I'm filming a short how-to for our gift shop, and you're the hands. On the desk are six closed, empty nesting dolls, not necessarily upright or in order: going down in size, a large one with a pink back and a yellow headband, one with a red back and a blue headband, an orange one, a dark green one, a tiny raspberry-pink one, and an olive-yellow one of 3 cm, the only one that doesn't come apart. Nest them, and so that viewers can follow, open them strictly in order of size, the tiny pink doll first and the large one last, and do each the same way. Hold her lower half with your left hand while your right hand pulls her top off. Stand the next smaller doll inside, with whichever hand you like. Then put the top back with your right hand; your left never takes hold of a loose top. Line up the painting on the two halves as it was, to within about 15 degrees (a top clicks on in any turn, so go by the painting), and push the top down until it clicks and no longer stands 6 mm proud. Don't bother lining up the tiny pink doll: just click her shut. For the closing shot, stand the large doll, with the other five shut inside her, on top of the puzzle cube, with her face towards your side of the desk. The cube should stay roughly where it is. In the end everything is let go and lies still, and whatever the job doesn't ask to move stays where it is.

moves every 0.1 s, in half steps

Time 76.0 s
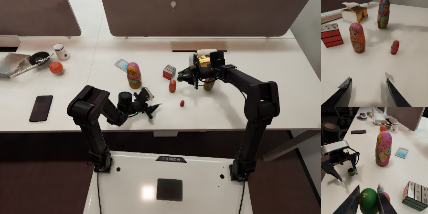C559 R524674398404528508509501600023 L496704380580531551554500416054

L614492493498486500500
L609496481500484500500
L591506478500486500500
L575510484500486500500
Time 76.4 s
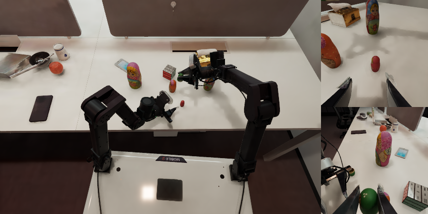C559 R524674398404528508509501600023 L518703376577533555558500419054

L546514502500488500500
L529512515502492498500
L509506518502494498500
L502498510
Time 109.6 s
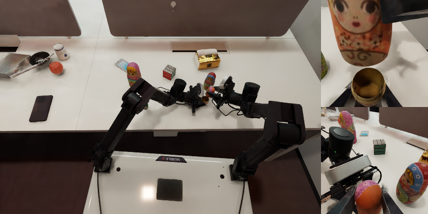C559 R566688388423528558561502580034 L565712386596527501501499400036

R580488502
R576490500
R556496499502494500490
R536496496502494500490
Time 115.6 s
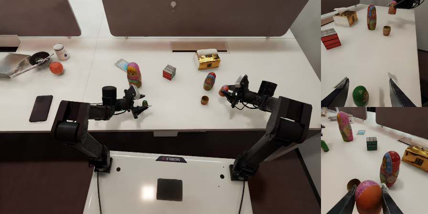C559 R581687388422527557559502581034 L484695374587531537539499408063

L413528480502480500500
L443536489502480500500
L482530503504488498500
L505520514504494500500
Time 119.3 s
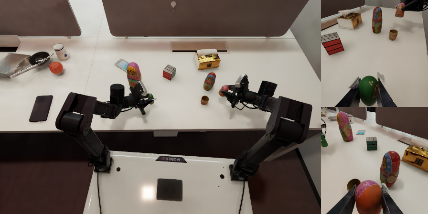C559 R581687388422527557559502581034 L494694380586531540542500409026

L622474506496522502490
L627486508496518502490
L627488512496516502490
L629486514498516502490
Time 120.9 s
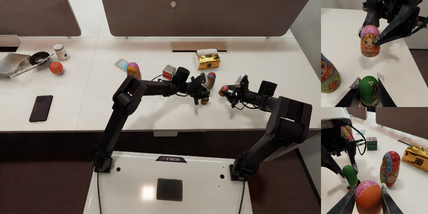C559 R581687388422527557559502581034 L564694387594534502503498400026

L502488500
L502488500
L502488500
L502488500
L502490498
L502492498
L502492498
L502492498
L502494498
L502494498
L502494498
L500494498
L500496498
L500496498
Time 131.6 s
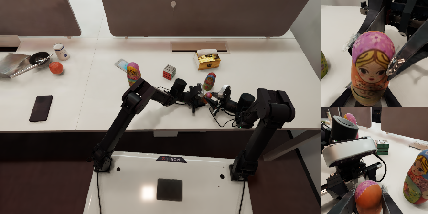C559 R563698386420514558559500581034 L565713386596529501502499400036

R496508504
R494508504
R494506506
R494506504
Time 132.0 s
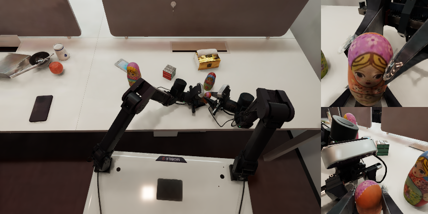C559 R562698387420514558559499581034 L565713387596529501502499400036

R496508502
R498508502
R500508506
R502508508
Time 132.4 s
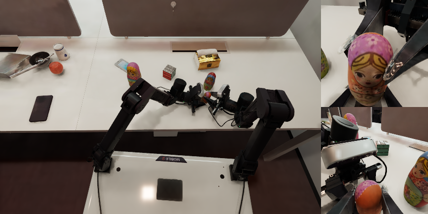C559 R562698387420514558558499581034 L565713387596529502502499400036

R502508506
R500508504
R500508504 L502500496
R500508504 L502500496
R496508498 L502500496
R494508492 L502500496
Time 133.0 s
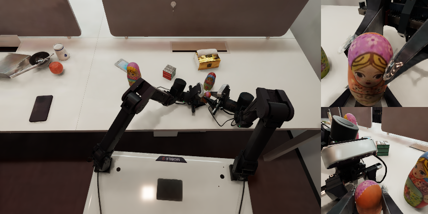C559 R561698387420514558558499581034 L565713387596529502502499400036

R496508494
R496508496
R496508496494500500490
R496508496494500500490
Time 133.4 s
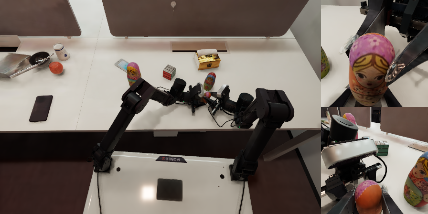C559 R561698387420514559559499581034 L565713387596529502502499400036

R498506500
R500508502
R500508502492500496490
R498508502492500494490
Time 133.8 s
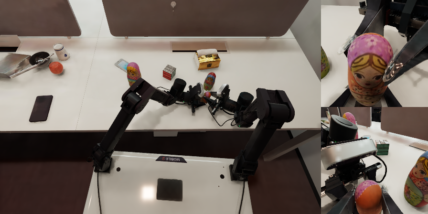C559 R561698387420516558559500581034 L565713387596529502502499400036

R498508500490502490490
R498508500490502490490
R500510498489502488490
R500510498491500488490
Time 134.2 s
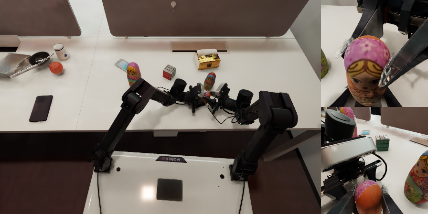C559 R561699387421523558559501581034 L565713387596529502502499400036

R502508498494500492490
R502504498
hold
hold
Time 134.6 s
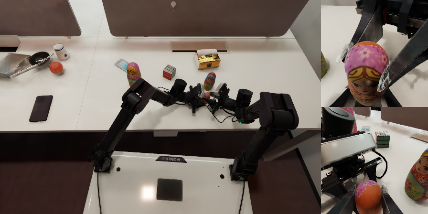C559 R561700387422527557559501581034 L565713386596529501502499400036

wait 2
R500514500
R500528500
R500534500
R502540500494504498490
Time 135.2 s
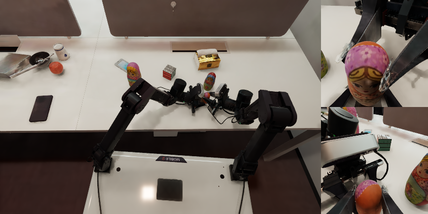C559 R561700387420523556557498582034 L565713386596529501502500400036

R504538500490506496490
R506538498488508495490
R506538498486510495490
R506538498486510495490
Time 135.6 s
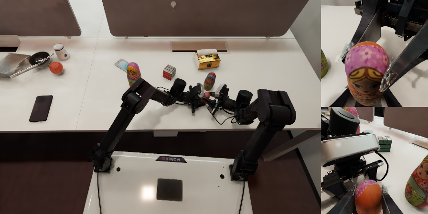C559 R561700387420521556556496583034 L565713387596529501502499400036

R506518498486510495490
R506498498486508495490
R506500498486506497490
R502504498492502500490
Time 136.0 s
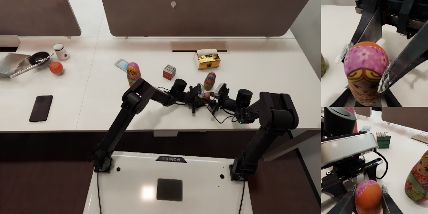C559 R561700387422526557559499581034 L565713386596529501501499400036

R502504500 L498500504
L498500504
L498500504
L498500504
L498500504
L498500504
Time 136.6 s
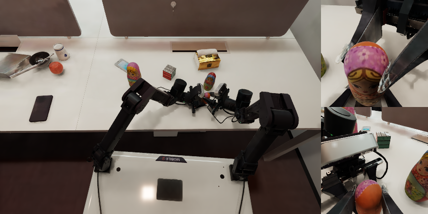C559 R561700387422526557559500581034 L565713386596529501501499400036

L498500504
L498500504
L500500504
hold
R500502500498500500538 L500500502500498500530
R500502500498500500538 L500500502500498498530
R498492502504498500527 L500498502500500498522
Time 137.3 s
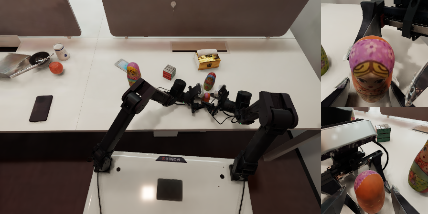C559 R562704385423531556561506579066 L564714387595530503503499400063

R496474508514496499508 L504492498500502496505
R494474510514496499500 L506492496
R494474510514496499500 L506492496
R496474510516496499500 L506492496
R494474508516496499500 L506492496
R494472508516496499500 L506492496
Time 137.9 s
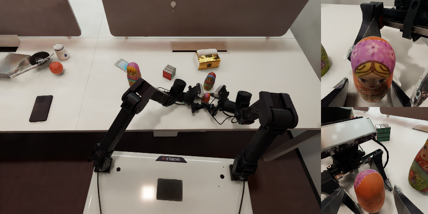C559 R562704385423531556561507579070 L564713387595530503504499400065

R512464497516496499500 L484486495
R529454487516496499500 L464478494
R559434483514492495500 L430458495
R575422484510486492500 L408442498504504494500
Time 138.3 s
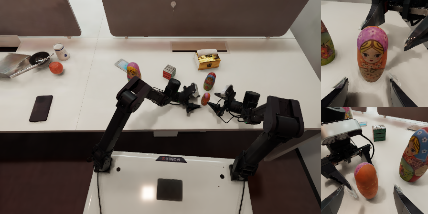C559 R571699383425532557562506578070 L554711386595531504505497400065

R569418529505482486500 L394444497504506494500
R549426564499478482500 L392454495504506496500
R536436588497478478500 L391464489502506498500
R532444593495480476500 L393468487502506498500
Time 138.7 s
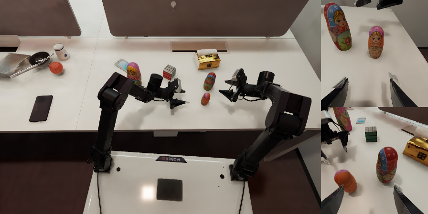C559 R582688396424544548555506583070 L533704387595530505505498400065

R512470580497482478500 L407472488502508496500
R487492563499482480500 L421476488502508496500
R474504539503488488500 L447482487500508496500
R475500527510492494500 L465486488500506498500
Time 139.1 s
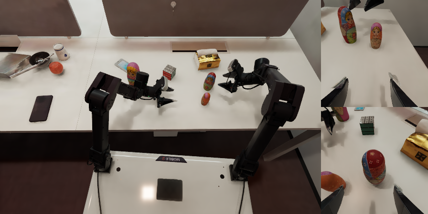C559 R582690404425555538549508587070 L519701387596529504505499400065

R487488521514496497500 L487490487500506498500
R495482518514498499500 L497490488500506496500
R495476516514498499500 L502492490500506496500
R495476516514496501500 L502492492500506496500
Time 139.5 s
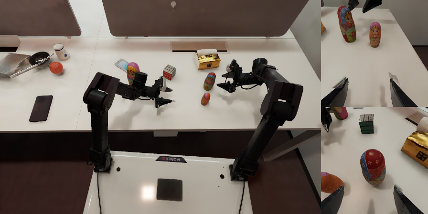C559 R581691405426556538550507587070 L517700386595530504504499400065

R495474514516496501500 L502492494500504496500
R495474514516496501500 L504492492
R495472514516496501500 L504492492
R495470516516496501500 L504492494
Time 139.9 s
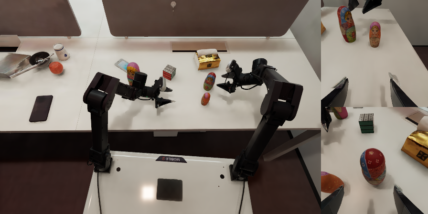C559 R581692405426556538550507587070 L517701386596529504504499400065

R495472516516496501500 L504490494
R495470516516496501500 L504490494
R495470514516496501500 L504490494
R495472514516496501500 L504490494
R495470514516496501500 L504490494
R495470514516496501500 L504492494
R495470516516496501500 L502494496
R495470516516496501500
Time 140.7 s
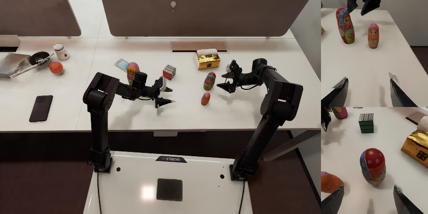C559 R581692405426556538550507587070 L517700386596528503503499400065

R495470514516496501500
R495470514516496501500
R487474521516496501500
R477480527516496501500
R464488536516496501500
R454498540514496499500
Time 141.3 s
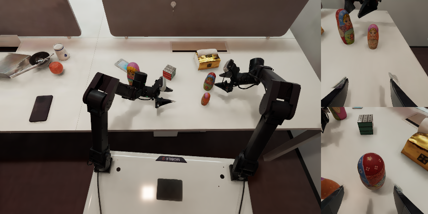C559 R578693407426556538550507587070 L517699385596528502503499400065

R454498542514496499500
R458496540514498501500
R470488533514498501500
R477484529516498501500
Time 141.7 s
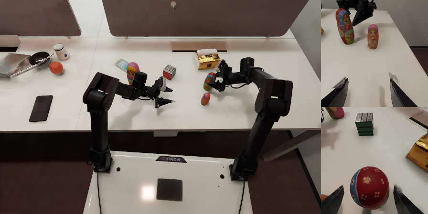C559 R571697411426557537549507587070 L517699385596528502503499400065

R487478523516496501500
R491474520516496501500
R493472516514496501500
R493470516514496501500
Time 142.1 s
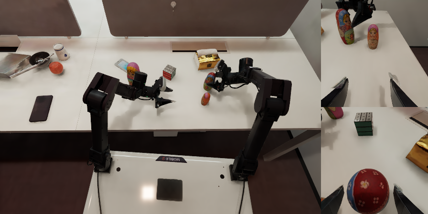C559 R570698412427557538550507587070 L517699385596528502503499400065

R493470516514496501500
R493470516516496501500
R493472516516496501500
R493472516516496501500
R493472516514496501500
R493470514514496501500
R493470514514496501500
R493470516514496501500
R493470516514496501500
R491468518516494501500
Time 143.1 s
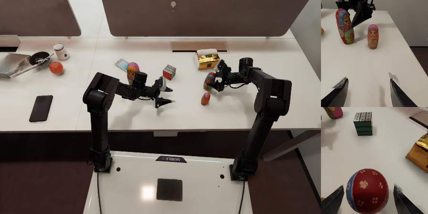C559 R570698412427557538550507586070 L517699385596528502503499400065

R489466519516494501500
R487464519516496503500
R487464519514496503500
R491466518516496501500
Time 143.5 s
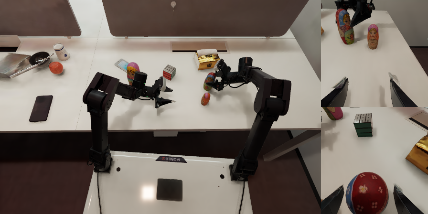C559 R569698412427557538550507586070 L517699385596528502503499400065

R491466518516494501500
R493468516516494501500
R493468516516496501500
R491470514514496501500
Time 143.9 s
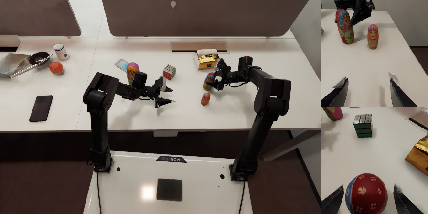C559 R569697412427557538550507586070 L517699385596528502503499400065

R493470514516496501500
R493470514516494501500
R493470516516496501500
R493468516516496501500
R493468516516496501500
R493468516516494501500
R493468516516494501500
R493468514516496501500
R493470514516496503500
R493470514516496503500
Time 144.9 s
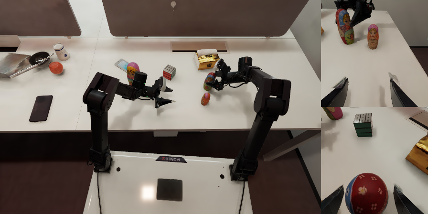C559 R569698412427557538550507586070 L517699385596528502503499400065

R493466516516494501500
R493466516516494501500
R493466516516494501500
R493470514516496503461
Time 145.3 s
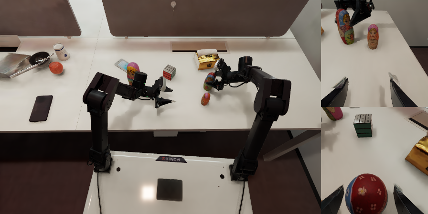C559 R569697413427557538550507586070 L517699385596528502503499400065

R493470514516496503461
R493470514516494501473
R493468516516494501482
R493468514516496501483
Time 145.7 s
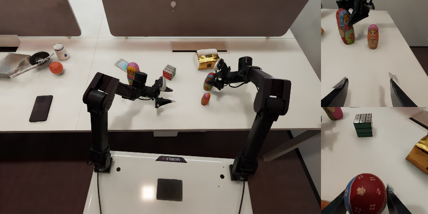C559 R569698412427557537550508586049 L517699385596528502503499400065

R493468516516496501483
R493468516516496501490
R493468516516494501490
R493468516516494501490
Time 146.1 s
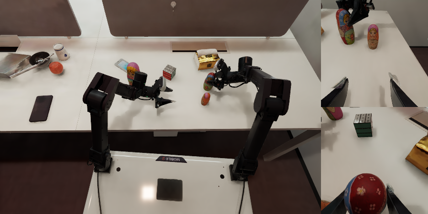C559 R569698412427557537550507586049 L517699385596528502503499400065

R493468516516496501490
R493468516516496501490
R493468516516496501490
R493468516516494501490
R493468516516494501490
R493468516516494503490
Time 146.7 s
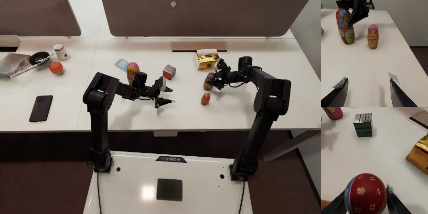C559 R569698412427557537550508586048 L517699385596528502503499400065

R493468516518496503490
R493468516518496503490
R493468514516494501490
R493468514516496501490
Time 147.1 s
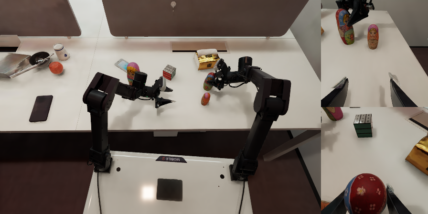C559 R569698413426557537550508586048 L517699385596528502503499400065

R493468514516496501490
R493468516516496501490
R493468514516496501490
R495468514516496501490
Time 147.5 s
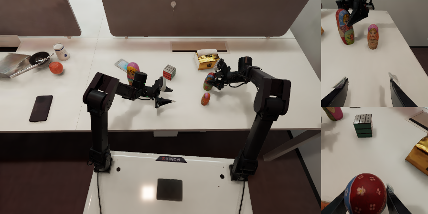C559 R569698413426556538550507586048 L517699385596528502503499400065

R491440512516494501490 L498504498500492498513
R488412511516492501490 L496506494500484496513
R447404483516480501490 L489518482502470494508
R404412455518468501490 L485526475502460492500
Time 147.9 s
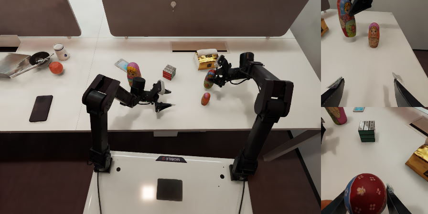C559 R566690410425557534546507588048 L516702381596526512513498401078

R373442432514462501490 L506528490504464492500
R368460428514464501490 L531524513504472492500
R375472432514468501490 L531520519502484496500
R379472438516470503490 L523518515500490500500
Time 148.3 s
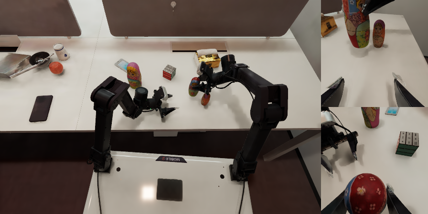C559 R542688394421559516526508596048 L520706381594522525526499403078

R400484455518470505490 L509508514502494500500
R420496468518470505490 L502510506
R456504492516480507490 L498508504
R474508503514488507490 L498506504
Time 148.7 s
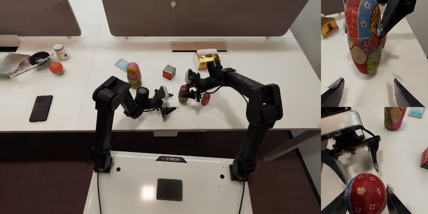C559 R531693386420560506514508599048 L521706382594521526526500404078

R487492513514494507490 L498508504
R487476515516494509490 L498508504
R487470515516494509490 L498508504
R487470515516494509490 L498506504
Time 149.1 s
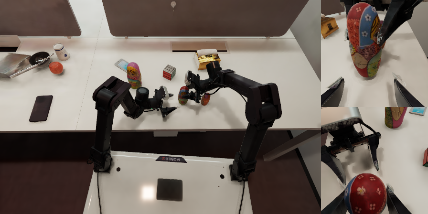C559 R531695386420560506513508599048 L521706382594521526526500404078

R487470513516494509490 L498508504
R487470513514494509490 L498506502
R487470513514494509490 L498504502
R487470513514496509490 L498504502
R487468513514496509490 L498504502
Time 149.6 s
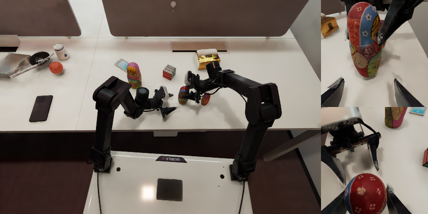C559 R531695387420560506513507599048 L521707382594521526527500404078

R487468513514494509490 L498504502
R487468513514494509490 L498504502
R487468513514494509490 L498504502
R487468513514496509490 L498504502
R487468513514496509490 L498504502
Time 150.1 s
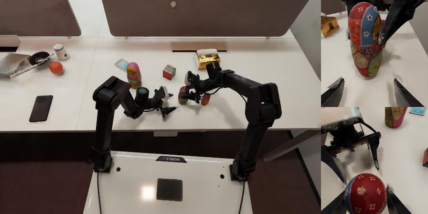C559 R531695387420560506513507599048 L521707382594521527527500404078

R487468513514494509490
R487466513514494509490
R486466511514494509490
R487466513514496509490
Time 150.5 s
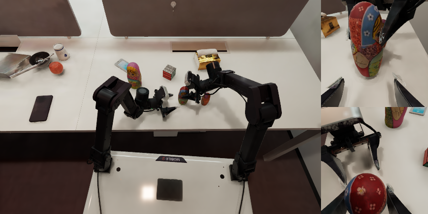C559 R531695386420560506513507599048 L521707382594521527528500404078

R487468513514496509490
R487470513514494509490
R487472513514494509490
R486478511514494509490
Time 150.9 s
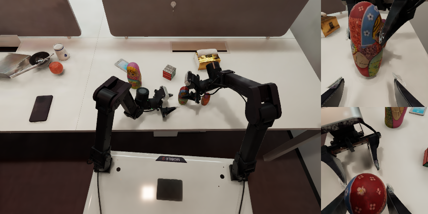C559 R531696387420560506513507599048 L521707382594522527528500404078

R484482511514496509490
R484484511514496509490
R485482513514494509490
R485478513514494507490
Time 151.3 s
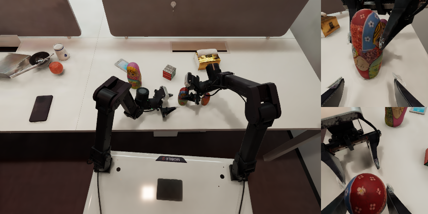C559 R531697386420559507513507599048 L521707382594522527528500404078

R486476511512494507490
R489476513512496507490
R489478513512496507490
R487476513512496507490
R486476511512496507490
R486476511512496507490
R488476511512496507490
